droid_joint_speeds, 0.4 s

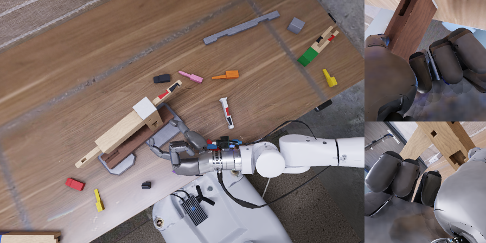R joints -24 -56 -80 -108 -168 -18 9, 509 -12 131, 99 17 4, 17 -98 -3, 62, tips -28 -128 240, -27 -197 240, -4 -138 138, 19 -142 130, 32 -145 124. L joints 70 23 -15 -90 2 21 39, 499 641 89, 86 12 -50, -14 99 -2, 40, tips -51 143 230, -49 192 231, -18 138 131, 4 142 127, 22 145 123. Camera 386 2 768, 18 -11 -98, -54 -84 0

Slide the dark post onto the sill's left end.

[0.00, 0.00, 0.00, 0.00, 0.00, 0.00, 0.00, 0.33, 0.000, 0.000, 0.000, 0.000, 0.000, 0.000, 0.000, 0.000, 0.000, 0.000, 0.000, 0.000, 0.000, 0.000, 0.000, 0.06, 0.04, -0.05, -0.23, -0.03, 0.18, -0.05, 1.00, 0.000, 0.000, 0.000, 0.000, 0.000, 0.000, 0.000, 0.000, 0.000, 0.000, 0.000, 0.000, 0.000, 0.000, 0.000]
